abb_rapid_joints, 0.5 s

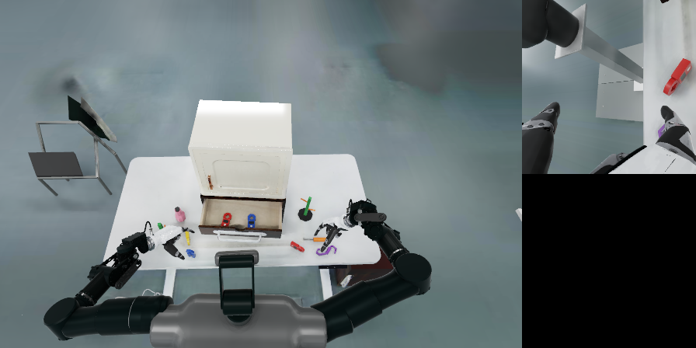R joints 84 -65 -9 84 -35 49 -18, 318 -279 161, -56 47 -68, 80 9 -60, 96, tips 11 83 201, 10 202 207, -5 121 139, -23 127 137, -41 133 146. L joints 2 60 -69 -106 87 -18 -5, 307 240 120, -15 -61 -78, 97 -23 -1, 95, tips 4 79 198, 2 199 200, 14 120 137, 31 123 129, 49 129 136. Camera -140 -47 1267, 57 0 -82, 2 -100 1
T_ROB_R: MoveAbsJ [84.4,-65.3,-9.4,84.3,-34.7,48.9,-17.6], vmax, fine, tool0;
T_ROB_R: g_MoveTo 96.0;
T_ROB_R: Set_thumb [11.0,82.7,201.1];
T_ROB_R: Set_index [10.2,202.5,207.2];
T_ROB_R: Set_middle [-5.0,120.9,138.9];
T_ROB_R: Set_ring [-22.8,127.0,136.7];
T_ROB_R: Set_little [-41.0,133.0,145.7];
T_ROB_L: MoveAbsJ [2.1,60.3,-69.2,-106.4,87.4,-18.3,-4.5], vmax, fine, tool0;
T_ROB_L: g_MoveTo 95.0;
T_ROB_L: Set_thumb [3.7,78.7,197.7];
T_ROB_L: Set_index [1.9,198.7,200.1];
T_ROB_L: Set_middle [14.4,119.6,136.7];
T_ROB_L: Set_ring [30.7,123.1,129.3];
T_ROB_L: Set_little [49.3,128.9,136.0];

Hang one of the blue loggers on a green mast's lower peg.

T_ROB_L: MoveAbsJ [2.1,59.6,-68.8,-105.9,88.2,-18.3,-4.6], vmax, fine, tool0;
T_ROB_L: g_MoveTo 54.3;
T_ROB_L: Set_thumb [4.3,96.4,200.3];
T_ROB_L: Set_index [4.7,179.5,204.8];
